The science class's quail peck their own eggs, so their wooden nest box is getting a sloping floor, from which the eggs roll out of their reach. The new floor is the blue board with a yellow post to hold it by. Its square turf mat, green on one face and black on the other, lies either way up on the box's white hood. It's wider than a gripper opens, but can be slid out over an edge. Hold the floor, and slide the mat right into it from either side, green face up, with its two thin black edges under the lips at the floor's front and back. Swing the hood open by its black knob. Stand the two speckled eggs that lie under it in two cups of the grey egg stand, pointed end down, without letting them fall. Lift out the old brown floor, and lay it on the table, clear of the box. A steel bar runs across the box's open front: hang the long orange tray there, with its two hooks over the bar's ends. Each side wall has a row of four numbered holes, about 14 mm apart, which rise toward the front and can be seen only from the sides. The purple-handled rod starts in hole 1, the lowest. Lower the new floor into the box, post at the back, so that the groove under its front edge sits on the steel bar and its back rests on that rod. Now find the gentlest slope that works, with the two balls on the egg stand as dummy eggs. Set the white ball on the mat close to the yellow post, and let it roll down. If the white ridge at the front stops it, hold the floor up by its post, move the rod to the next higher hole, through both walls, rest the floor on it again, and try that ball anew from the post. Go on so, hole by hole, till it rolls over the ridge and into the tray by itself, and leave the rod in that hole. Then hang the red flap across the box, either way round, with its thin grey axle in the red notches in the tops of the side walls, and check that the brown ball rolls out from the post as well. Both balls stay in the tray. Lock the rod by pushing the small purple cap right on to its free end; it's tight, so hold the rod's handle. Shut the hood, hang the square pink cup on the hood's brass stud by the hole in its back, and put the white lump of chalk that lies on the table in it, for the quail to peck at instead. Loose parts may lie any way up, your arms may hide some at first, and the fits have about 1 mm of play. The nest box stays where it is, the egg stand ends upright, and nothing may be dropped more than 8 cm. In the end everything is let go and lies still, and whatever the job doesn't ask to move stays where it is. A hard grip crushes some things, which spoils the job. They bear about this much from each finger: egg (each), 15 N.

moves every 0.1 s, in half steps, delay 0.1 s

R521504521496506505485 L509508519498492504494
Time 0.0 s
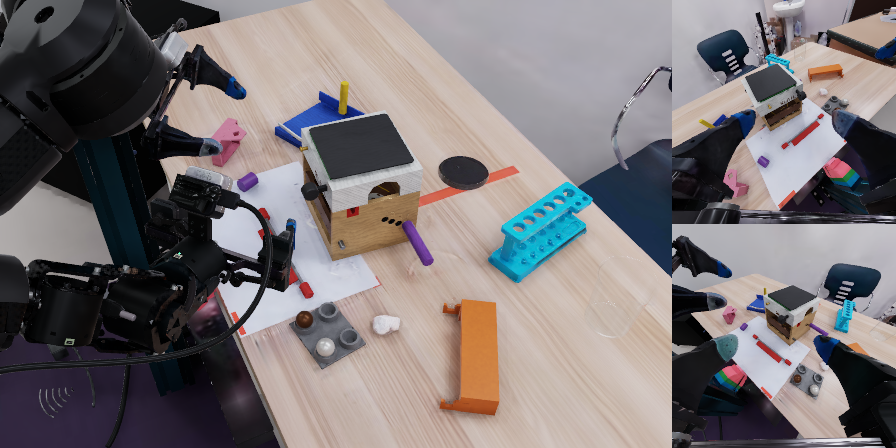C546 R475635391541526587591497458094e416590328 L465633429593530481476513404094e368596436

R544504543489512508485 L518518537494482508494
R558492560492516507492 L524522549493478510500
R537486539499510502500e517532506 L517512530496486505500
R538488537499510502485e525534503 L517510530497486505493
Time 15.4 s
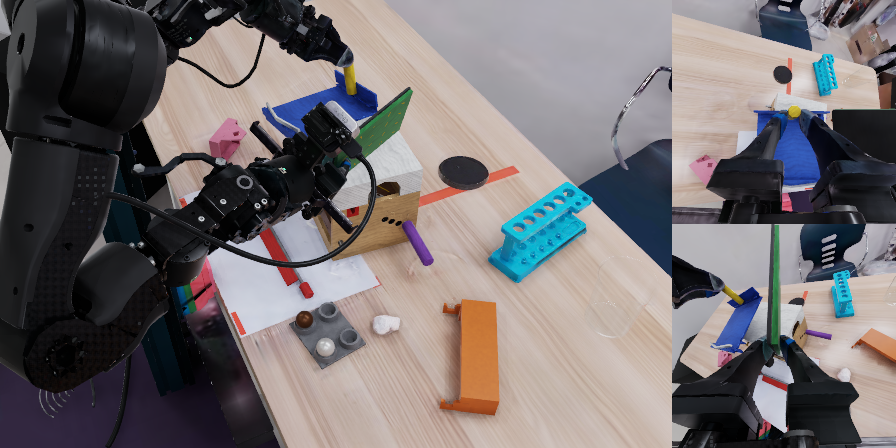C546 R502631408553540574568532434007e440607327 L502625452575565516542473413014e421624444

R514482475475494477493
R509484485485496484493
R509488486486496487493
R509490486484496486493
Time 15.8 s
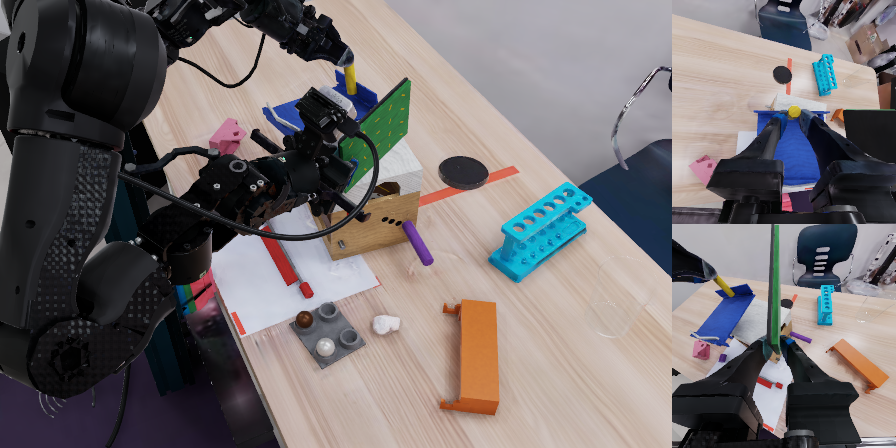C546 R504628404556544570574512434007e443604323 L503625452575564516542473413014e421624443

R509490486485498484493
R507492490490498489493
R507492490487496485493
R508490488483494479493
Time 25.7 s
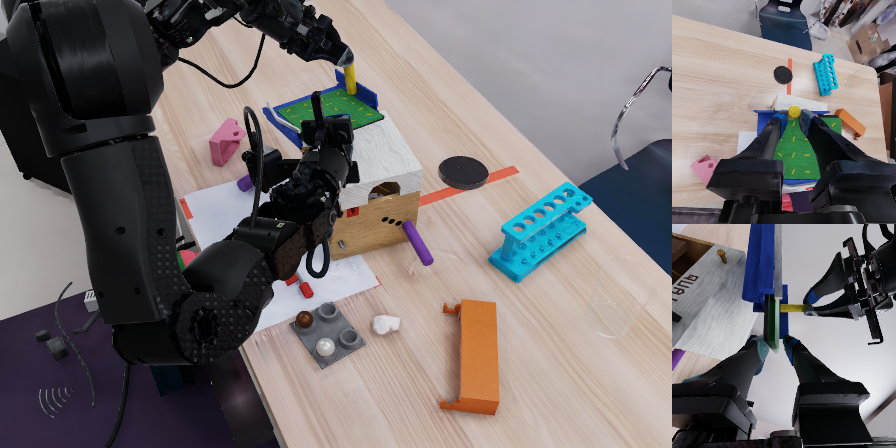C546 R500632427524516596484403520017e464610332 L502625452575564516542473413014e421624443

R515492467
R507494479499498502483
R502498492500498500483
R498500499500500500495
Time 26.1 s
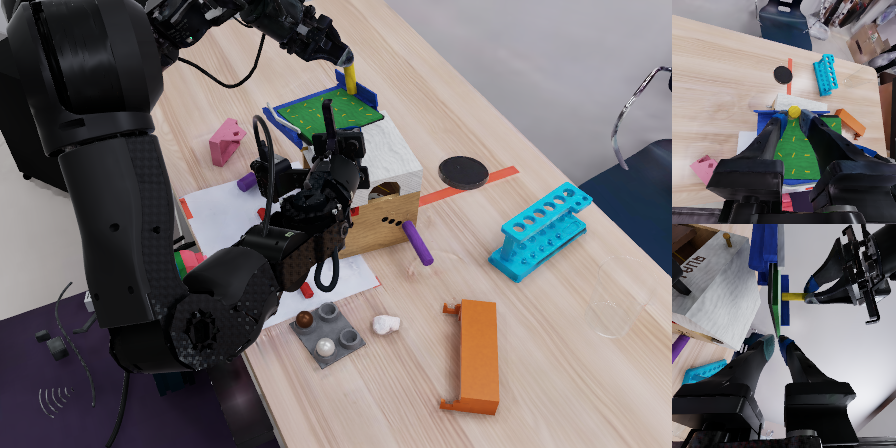C546 R503631422523517596484403520002e465607329 L502625452575564516542473413014e421624443

hold
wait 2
R494504508
R489506519
R492502516
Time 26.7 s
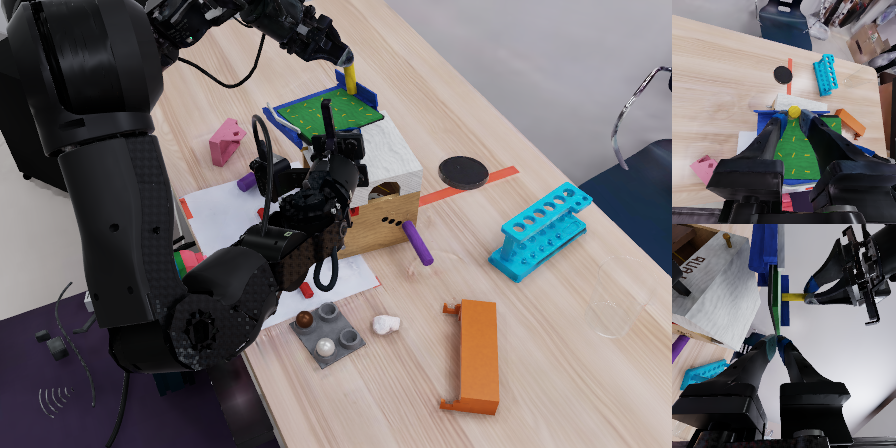C546 R502631423524517596484403521000e465607329 L502625452575564516542473413014e421624443

R493502514
R495502515
R492504518
R497502512e512498503
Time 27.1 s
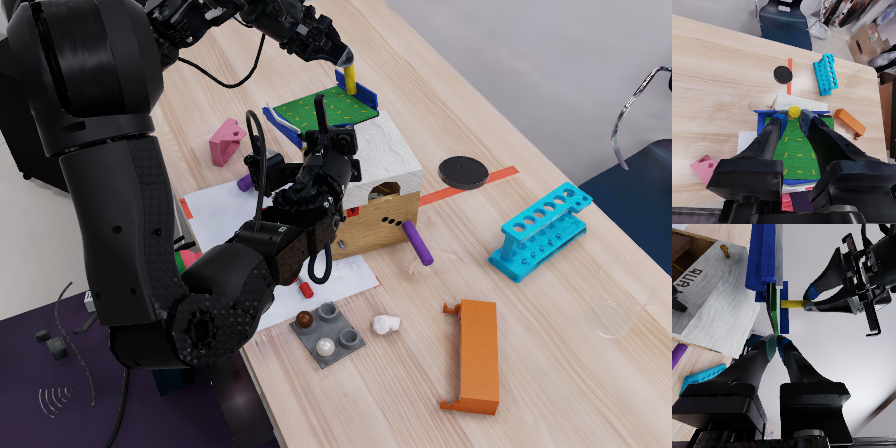C546 R500632426523516596484403520000e464609331 L502625452575565516542473413014e421624443

R498502510e514496502
R498504510
R497504512
R497504512
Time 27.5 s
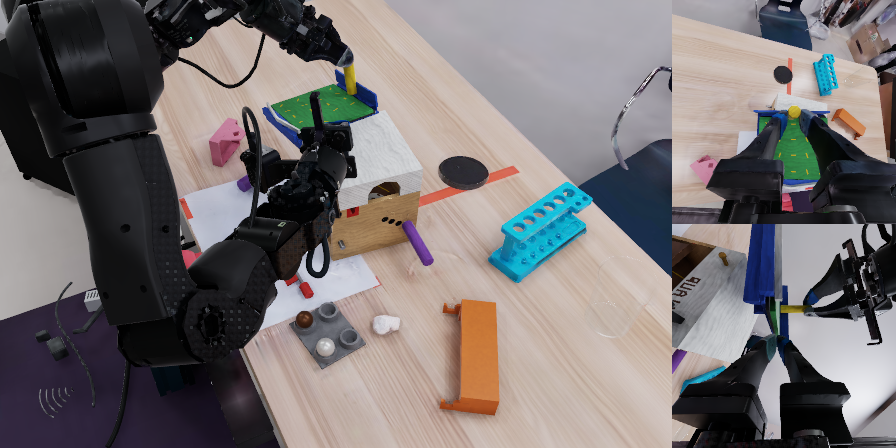C546 R499633428523516596484403520000e465610332 L502625452575565516542473413014e421624443

R499502506
R500502504
hold
hold
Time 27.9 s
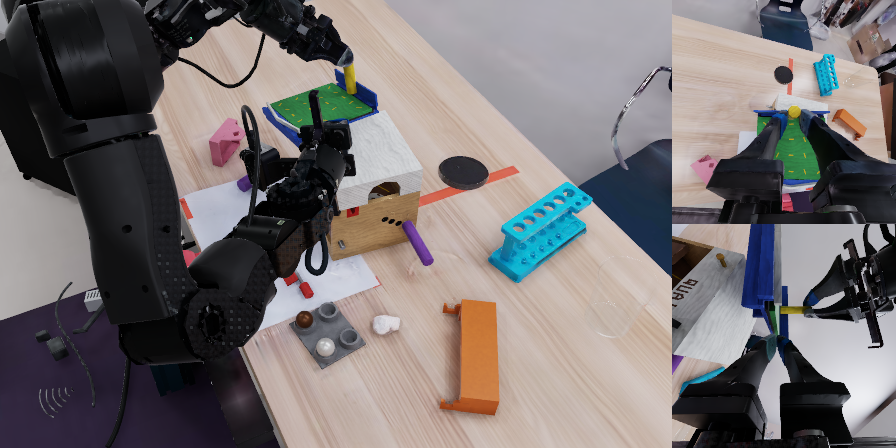C546 R499633429524516596484403520000e465610332 L502625453575565517542474413014e421624443

hold
hold
R504496486501500503514 L482510520504508502490
R511492472502502505505 L465522541507516503490
R516490461502504505500 L451528563513516506490
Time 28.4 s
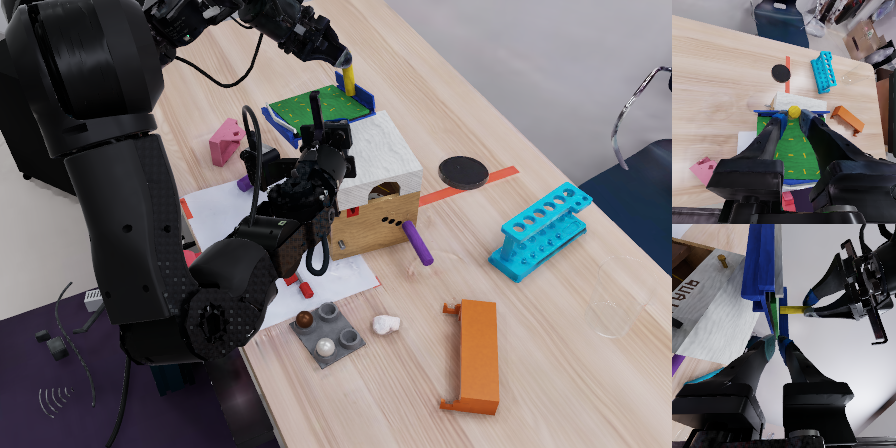C546 R499633428523517596486403520004e465610332 L501626453575565511537473411014e419624445

R510492474 L464520549511506505490
R503496479503506508507 L465520547514506504490
R497496479506508516507 L460522548512516503490
R499498473505510518505 L448530569515514505490
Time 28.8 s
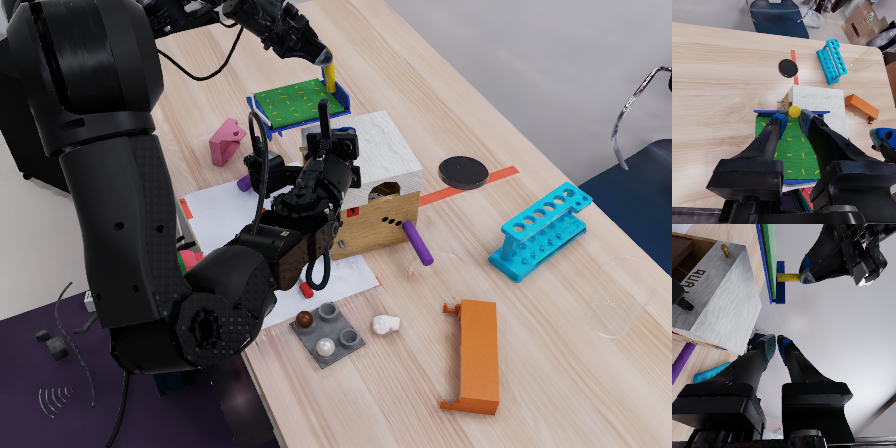C546 R501632423526516595491402519003e465607328 L495630461576565507528478407014e409622450

R501498483502508510500 L464524549513506506490
R499498484504508511505 L461528546511508510490
R497498479508512517505 L458528547511516505490
R497500474506514520500 L448534569516514508490
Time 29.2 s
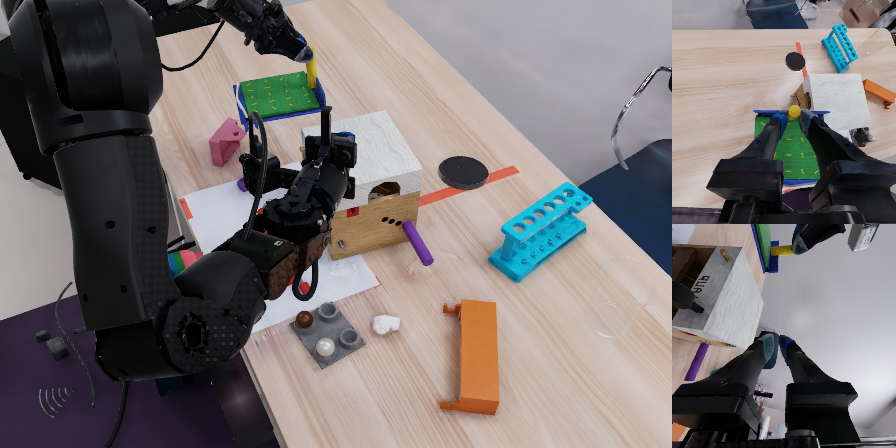C546 R501632419530516594502401516007e463605326 L488634469576565503518484403014e401619454

R499498484503508512500 L462528544511508510490
R499498484503508512505 L462524544510508507490
R499498479505512518505 L459524549512516503490
R496500476506512520500 L447536566515514509490
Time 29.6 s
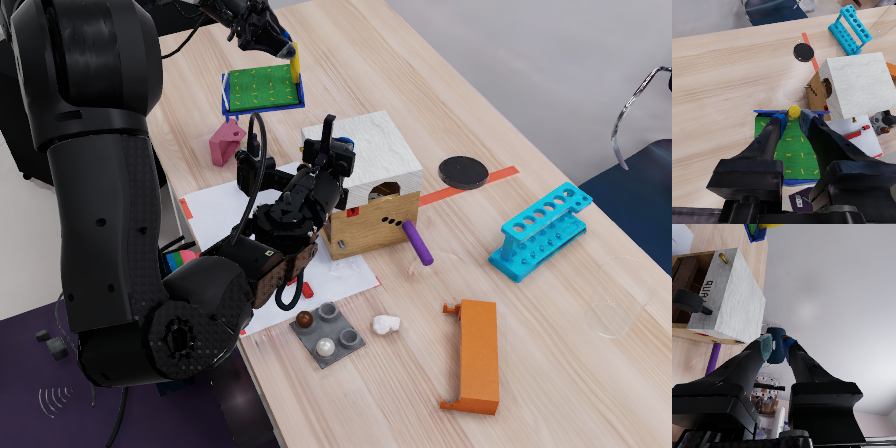C546 R500632416535517592514402513012e461603324 L481638477575566500509490401014e394615458

R498498486504508511500 L463526542509508509490
R499500484504510511505 L467524542507506510490
R499498479505512518505 L467528551507508508490
R496500476506512520500 L457536568510506511490
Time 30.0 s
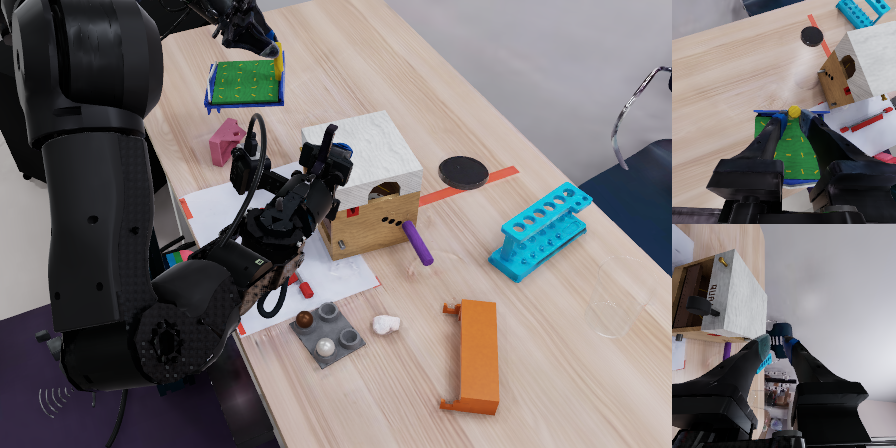C546 R500632413539518590526404508016e459601321 L475643486572569497501495400014e390610461

R498498477506514520506 L462540568507502514490e493462543
R496500476506514520505 L466540568503498517490e500460551
R496498476507512519500 L465542570504500520490
R499500484503508512500 L482520549506500511490
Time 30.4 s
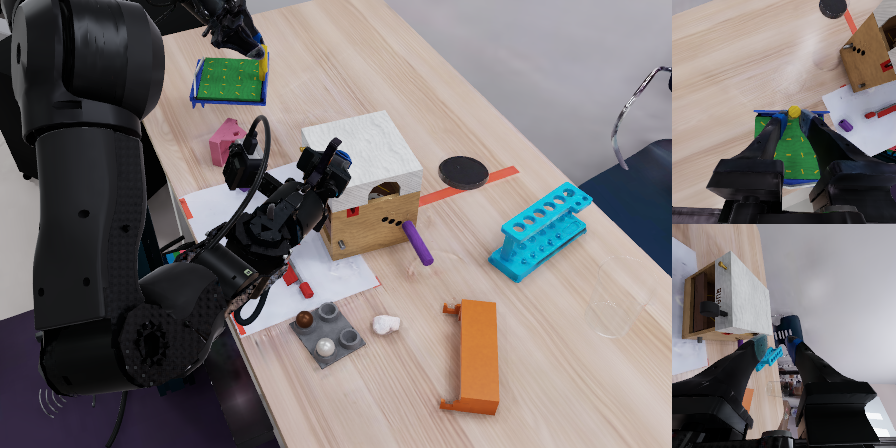C546 R499632409544521587540408501023e457598319 L468652497565576497500496400014e389605468

R500500482503510512505 L486524540505498504490
R499498478507512519505 L479540536504498502490e506484520
R496500476506512520500 L467552542502496505490e507482523
R496498476506514520505 L465558532505496504490
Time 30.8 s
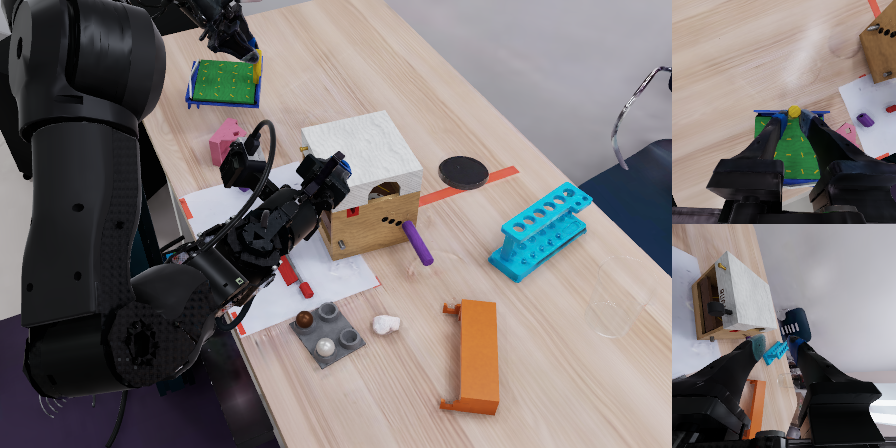C546 R498632405548523585550414495027e456595317 L464659504563577498501497400014e391604471

R495498473506516525505 L471560524505496498490
R495500478504512520500 L481550509500496496490
R496500476506514520506 L488544501e514500509
R496500470508518526505 L501538503e520500514
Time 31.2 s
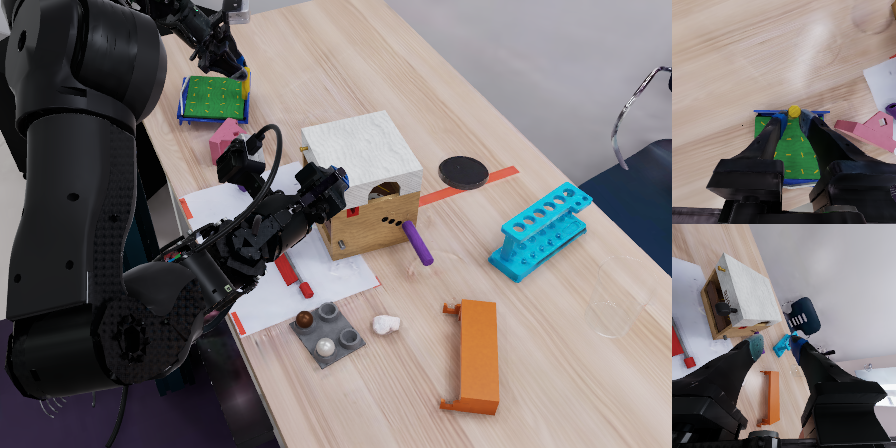C546 R497632400552527581562423486033e456590315 L459670507564577501503498400014e393605471

R494500466508518530507 L498524508504502502518
R492502465508518530505 L499506513504500502518
R491502467508518530508e493468490 L497504507503500504514
R491502467508520530506e491468491 L498502504
